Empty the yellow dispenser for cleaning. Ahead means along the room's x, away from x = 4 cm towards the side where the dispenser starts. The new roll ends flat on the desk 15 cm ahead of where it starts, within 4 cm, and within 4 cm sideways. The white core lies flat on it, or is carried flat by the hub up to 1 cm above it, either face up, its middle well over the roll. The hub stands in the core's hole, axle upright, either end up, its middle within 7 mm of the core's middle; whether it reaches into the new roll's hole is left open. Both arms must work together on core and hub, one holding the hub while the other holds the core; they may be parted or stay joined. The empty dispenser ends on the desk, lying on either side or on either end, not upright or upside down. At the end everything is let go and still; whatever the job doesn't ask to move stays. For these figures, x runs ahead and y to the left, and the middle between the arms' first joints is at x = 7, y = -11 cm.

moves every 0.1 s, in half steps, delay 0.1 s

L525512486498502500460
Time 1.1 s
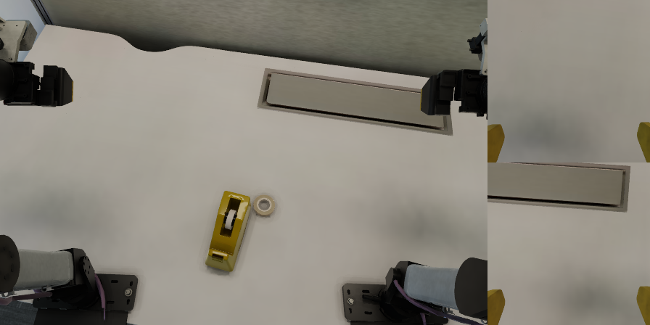C563 R591627341501588547600502494095 L414629347504590544600497497094

L548524475496504500460
L570532463496506500460
L550514470500502502480
L544512473502498502488
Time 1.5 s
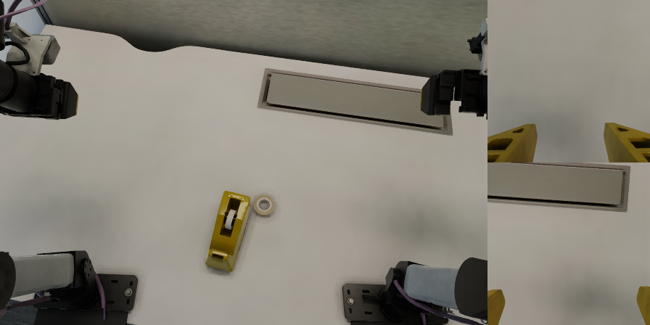C563 R591627341501588547600502494095 L420633344505591540600498492047

L548516475502496502500
L562530466498498502500
L546518475
L540516477502494500500
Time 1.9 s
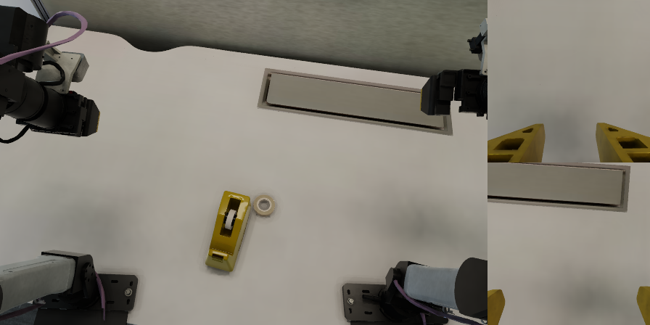C563 R591627341501588547600502494095 L432637338507592538599499486036

L544520477502492500500
L562528468500496500500
L544518475
L541518479500492500500
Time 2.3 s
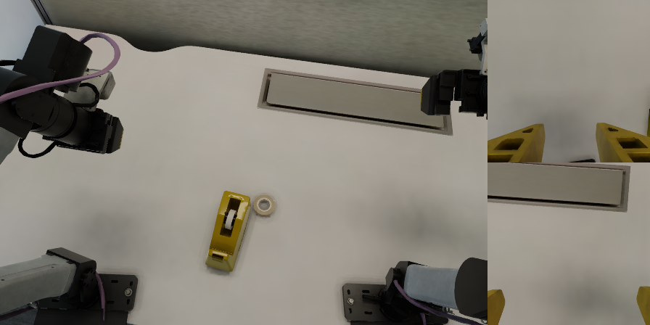C563 R591627341501588547600502494095 L442642332507593536598499482036

L544520477500492500500
L562528468500496502500
L544522477500494500500
L541522479500490500500
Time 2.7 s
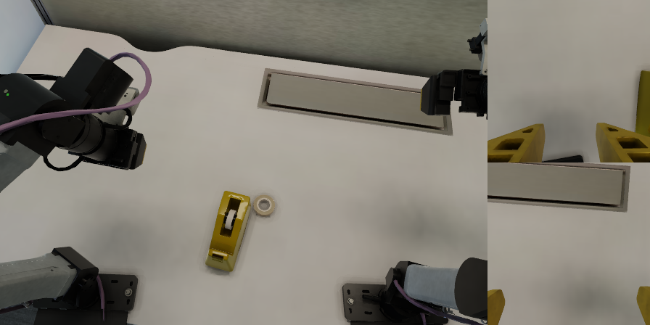C563 R591627341501588547600502494095 L450645328507594534598500480036

L545524479500490502500
L562534470498496504500
L545528479498494502500
L543528483498492502500
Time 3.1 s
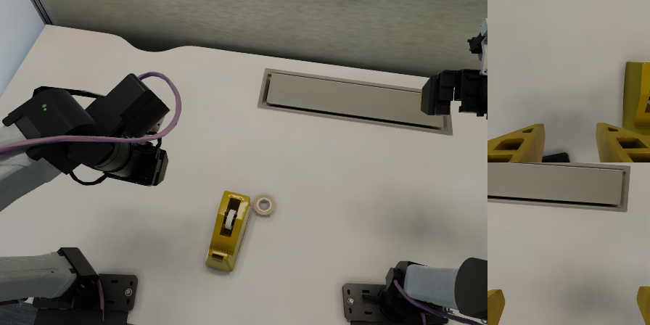C563 R591627341501588547600502494095 L460650322508594532597500476036

L547526481498492502500
L564534469498498502500
L547528479
L545528481498494502500
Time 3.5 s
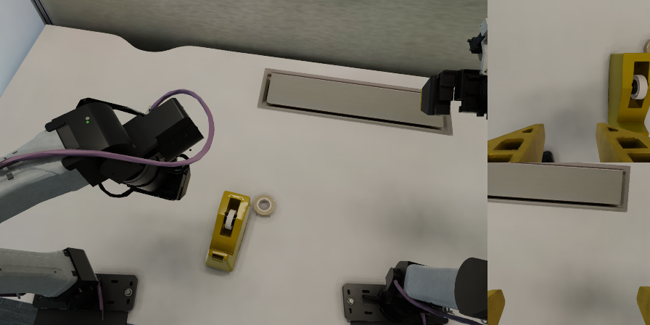C563 R591627341501588547600502494095 L468653318508595530597500475036

L549526479500494502500
L564534469498498504500
L548524477
L547526485500496500500
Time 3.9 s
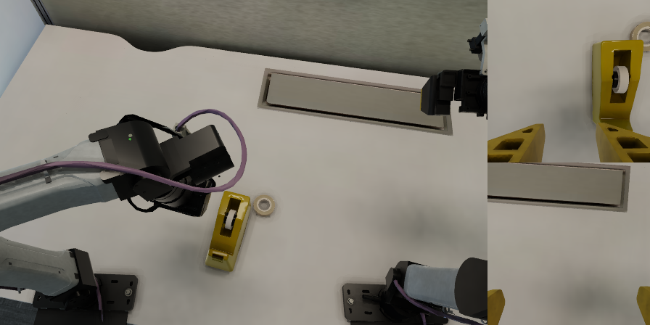C563 R591627341501588547600502494095 L478660312506596527596501472036

L551528484500496498500
L559536482
L551530482500498500500
L534532496
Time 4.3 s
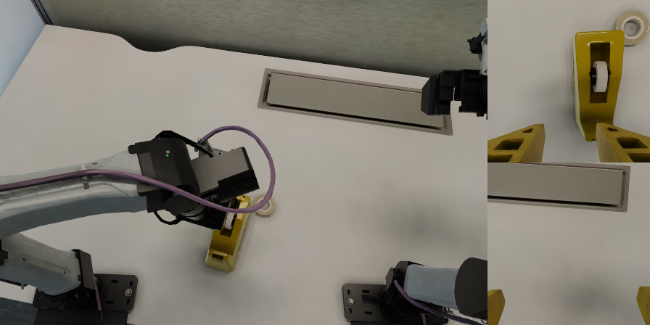C563 R591627341501588547600502494095 L485664309506596526596502471036

L521530507
L513536509502496500500
L507540508
L505536508
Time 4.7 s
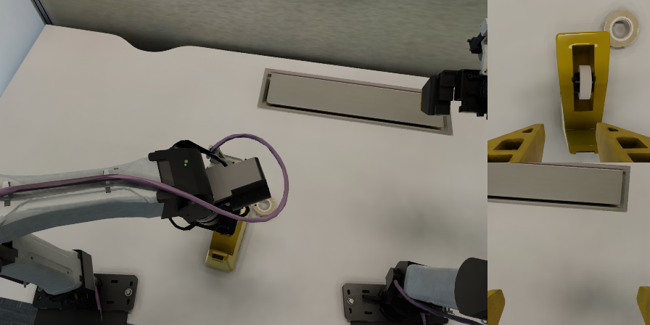C563 R591627341501588547600502494095 L490670309508596526596500472036

L503528508
L500524506
L498524506
L498526506
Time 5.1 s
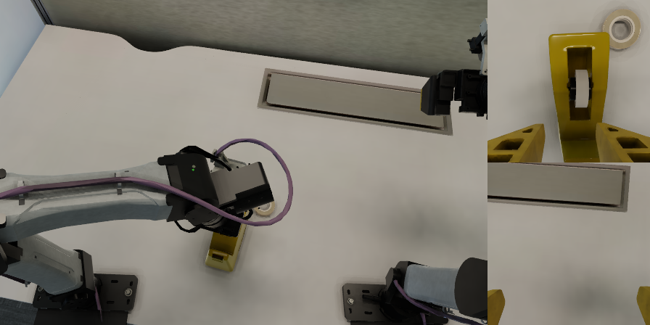C563 R591627341501588547600502494095 L491673309508596526596499472036

L498526506498500506500
L496520504
L492514505
L490510503
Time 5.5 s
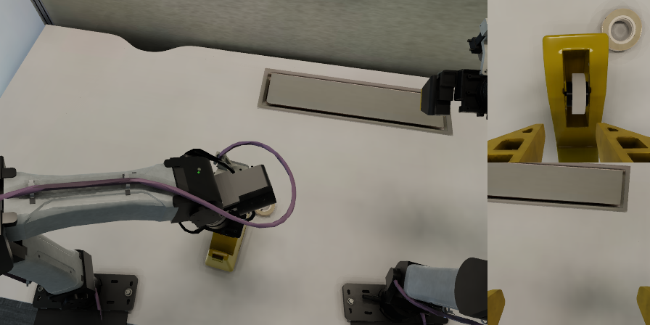C563 R591627341501588547600502494095 L493676309508596526596499472036

L488508503
L488508503
L488508503
L490508501
L490508499
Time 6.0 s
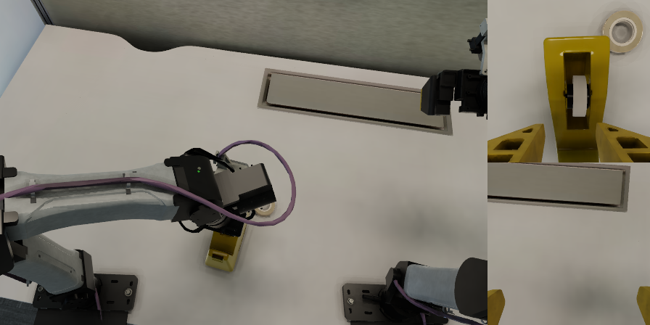C563 R591627341501588547600502494095 L492676310508596526596499472036

L492504499
L494502498
hold
hold
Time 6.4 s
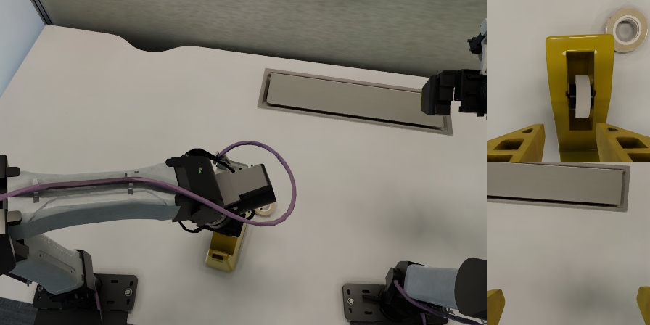C563 R591627341501588547600502494095 L492677310507596526596501472036

L510506499
L522514498500502500500
L522512498
L522510502
L520508505503500492500
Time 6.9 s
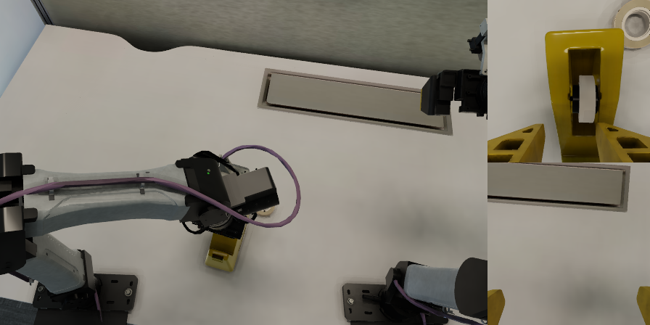C563 R591627341501588547600502494095 L492680310503597524596504472036

L520504505503500492500
L518512503504502494500
L514514505
L512516505
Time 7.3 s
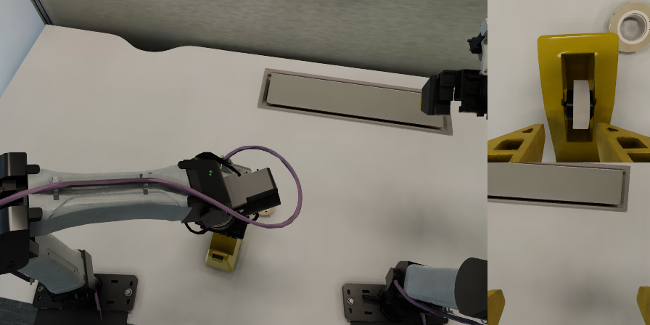C563 R591627341501588547600502494095 L493681310504597525596503472036

L512516505
L515514507
L513514509
L513508507
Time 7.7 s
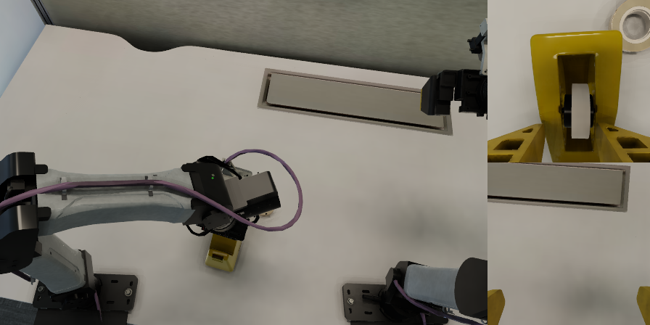C563 R591627341501588547600502494095 L493684310504597525596503471036

L511504507
L511504507
L511504507
L511504507
L511502507
L511504507
L511504507
L511504507
L511502507
L510504505
L510504505
L511504507
L510498505
L508492503
L510494503
L510494503
L510500505
L511504507
L511504507
L510504505
L510502505
L510502505
L510504505
L510504505
L510502505
L510502505
L510502505
L510504505
L510502505
L510504505
L510504505
L517494509503498490500
L525484512505496486500
L523486512505496488500
L523490510503498488500
L519494509503498490500
L515500509503498492500
L513502507502498494500
L513502507502498494500
L513502507504498494500
L513502507504498494500
L513502507502498494500
L513502507502498494500
L513502507504498494500
L513502507504498494500
L513502507502498494500
L513502507502498494500
L513502507502498494500
L513502507504498494500
L513502507504498494500
L513502507502498494500
L513502507502498494495
L513502507504498494495
L513502507504498494494
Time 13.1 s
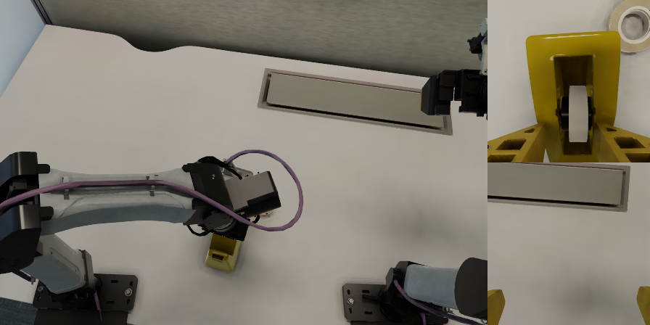C563 R591627341501588547600502494095 L494685310505597524595503470034

L509502509504498496494
L509502509504498496494
L505502510
L503502510
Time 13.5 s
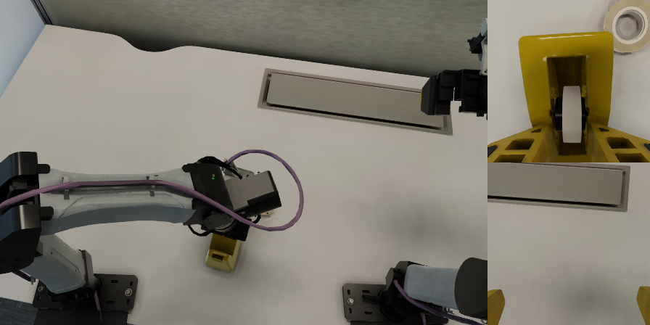C563 R591627341501588547600502494095 L495685310507597524595501470026

L503502510
L503502510
L503502510
L503502510
L503502510
L503502510
L503502510
L503502510
L503502510
L503502510
L503502510
L503502510
L503502510
L503502510
L503502510
L503502512504498498495
L505502512504498498495
L503502508504498500494
L502504504504498500494
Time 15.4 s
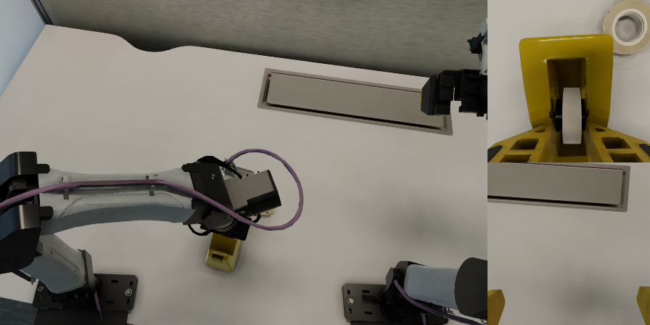C563 R591627341501588547600502494095 L495685310507597524596500471021

L502486502504498500495
L502468502504498500495
R473510490502502500500 L496444506504494496507
R448520480504504500500 L491422511503492492500
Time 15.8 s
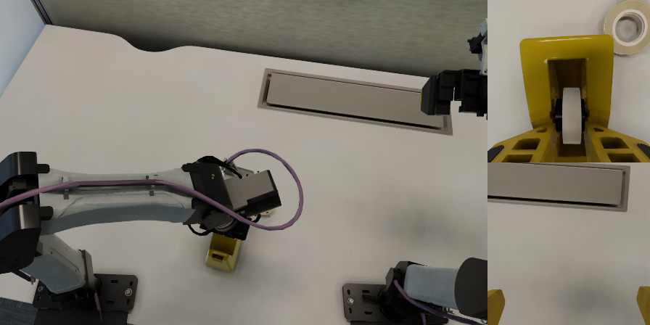C563 R591627341501588547600502494095 L495684310507597524596501471020

R428526471508504499500 L487406515505488488500
R428516469514510497500 L477414522507482479500
R434512475516516497500 L468432526506476475500
R438516480514518499500 L462456523504474476500
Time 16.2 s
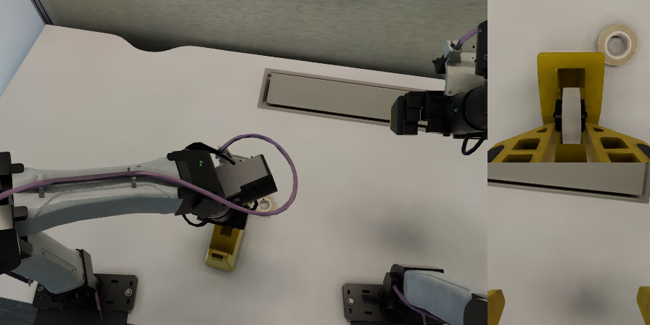C563 R580632336499588547600502498095 L495677313511596526597496474019

R441520482514522499500 L457478519502474476500
R441522482514524499500 L465484518502474474500
R441518482516524499500 L475482520502476470500
R445516482518526499500 L481476521504476466500
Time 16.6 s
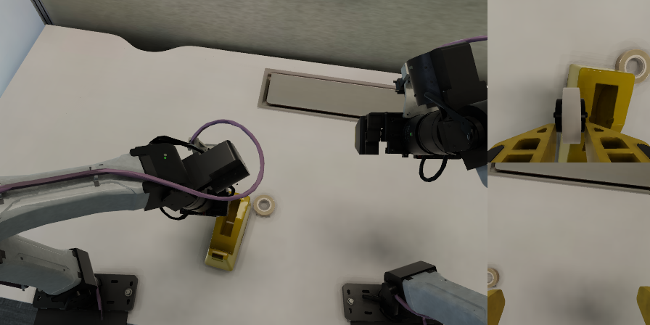C563 R564638330501587550600500499095 L486675318517594530598486489020

R445516484518528501500 L483476521503476464500
R447516484518528501500 L483478519503478464500
R447518484518528501500 L483476519503478464500
R445522484516528499500 L485478521501478464500
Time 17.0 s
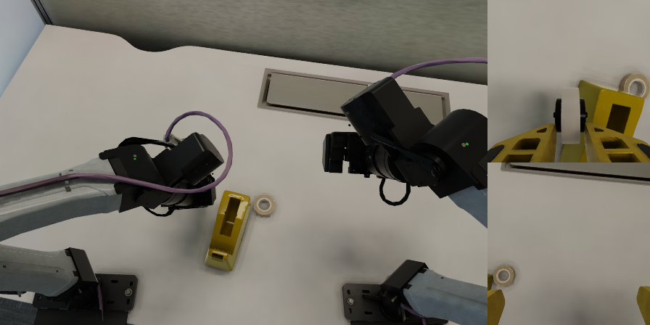C563 R553641326503585553600499497095 L481675322524591535597475500020

R445524484516526499500 L487476521501478464500
R445524482516526499500 L487476521503478464500
R446524480516524499500 L487476521503478462500
R446524480516522497500 L487476521503480462500
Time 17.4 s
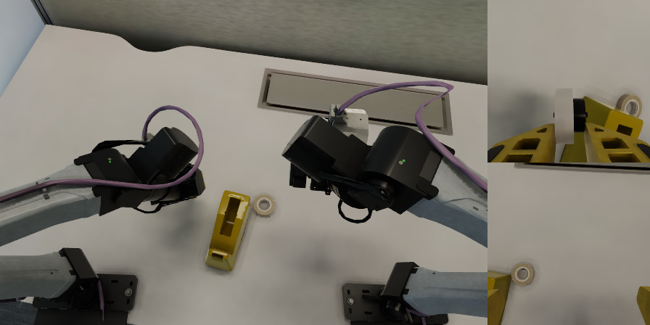C563 R539646321505582557600500491095 L475676327531586540591461513020

R446524480516522497500 L488474523505480462500
R446520480516520497500 L490474523505480462500
R445514482518520499500 L492474523505480464500
R441508482518518501500 L492472525505480464500
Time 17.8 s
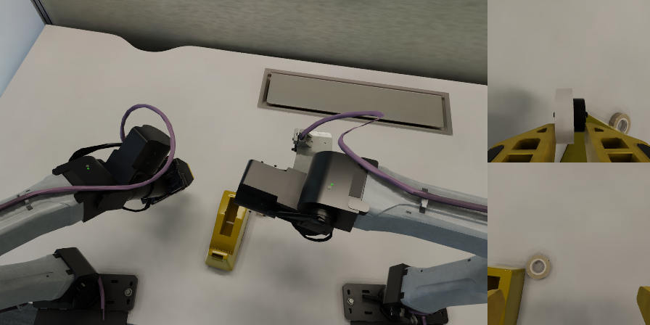C563 R527653316510580559599498487095 L470676331537581546582449524020

R439508482518516501500 L490472527505480462500
R439510482518516499500 L490472527507480461500
R438512480518514497500 L490472527507482461500
R440512480518514495500 L492470527509482461500
